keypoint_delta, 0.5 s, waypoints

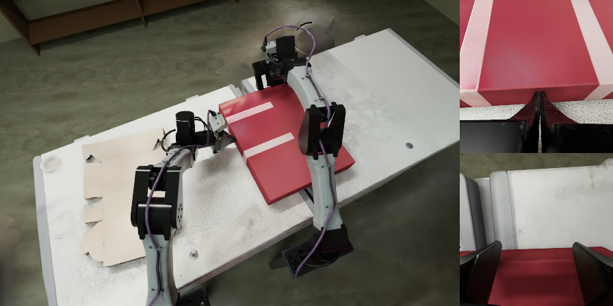R 152 731 704, -26 72 64, 93 1 36, 87. L 13 748 447, 93 20 33, 34 -3 -94, 0. Camera 793, 0 89 46, 100 0 0

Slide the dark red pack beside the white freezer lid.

R526519486503515484515519479 L542505506505496479509494480
